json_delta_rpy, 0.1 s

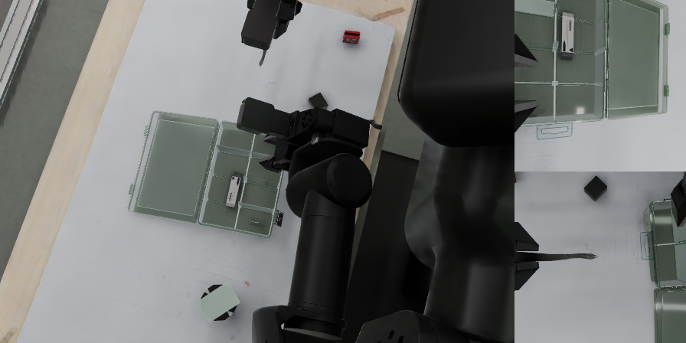R 293 -266 116, 0 10 -99, 100 1 0, 12. L 233 -59 67, 43 4 -90, 9 -100 0, 34. Camera 176 216 1103, 7 -22 -97, -96 -29 0

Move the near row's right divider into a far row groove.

{"right": {"grip": 0.00}, "left": {"position": {"x": 0.0, "y": 0.3, "z": -3.1}, "grip": 0.13}}
